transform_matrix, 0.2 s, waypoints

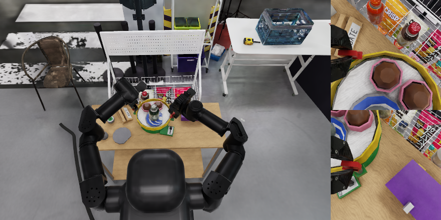R 551 -100 231, 21 16 -97, -67 -70 -26, 14. L 606 156 232, 26 -2 -97, -70 -69 -18, 11. Camera -147 -31 1361, 54 -1 -84, -2 -100 1
right matrix: 0.715 -0.668 0.207 0.551 -0.698 -0.699 0.156 -0.100 0.041 -0.256 -0.966 0.231; gripper: 0.014
left matrix: 0.661 -0.704 0.260 0.606 -0.725 -0.688 -0.018 0.156 0.191 -0.177 -0.966 0.232; gripper: 0.011

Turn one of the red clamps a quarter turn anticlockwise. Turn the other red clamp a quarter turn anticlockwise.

right matrix: 0.894 -0.391 0.218 0.555 -0.428 -0.889 0.161 -0.100 0.131 -0.237 -0.963 0.232; gripper: 0.008
left matrix: 0.876 -0.410 0.252 0.607 -0.417 -0.908 -0.026 0.157 0.240 -0.082 -0.967 0.232; gripper: 0.008
